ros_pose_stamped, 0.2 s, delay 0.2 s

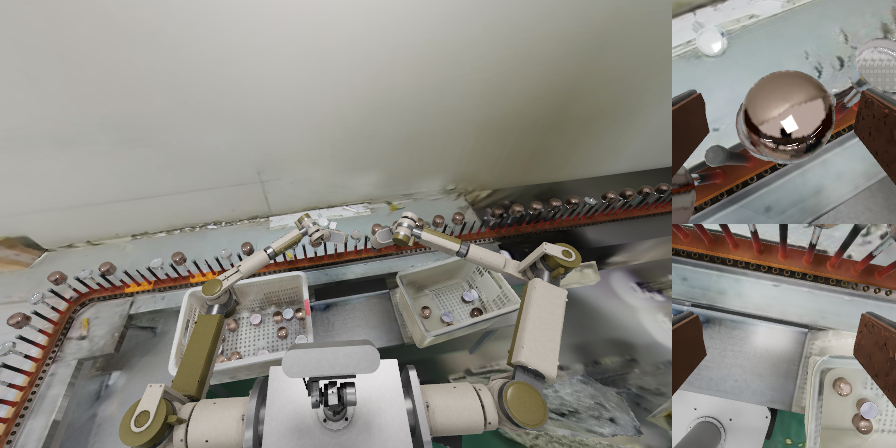R 604 -221 455, 37 12 -92, 29 -96 -1, 84. L 735 -26 387, 63 -23 -74, -35 -94 0, 84. Camera -104 -18 1379, 67 -1 -74, -5 -100 -3
right_pose: {position: {x: 0.6039, y: -0.2211, z: 0.4550}, orientation: {x: -0.970, y: -0.144, z: -0.195, w: 0.035}}
right_gripper: {position: 0.0840}
left_pose: {position: {x: 0.7350, y: -0.0259, z: 0.3867}, orientation: {x: 0.918, y: -0.165, z: 0.356, w: 0.062}}
left_gripper: {position: 0.0838}

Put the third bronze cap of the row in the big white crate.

right_pose: {position: {x: 0.6040, y: -0.2211, z: 0.4550}, orientation: {x: -0.969, y: -0.144, z: -0.195, w: 0.036}}
left_pose: {position: {x: 0.7425, y: -0.0289, z: 0.3765}, orientation: {x: 0.917, y: -0.166, z: 0.359, w: 0.061}}
left_gripper: {position: 0.0440}
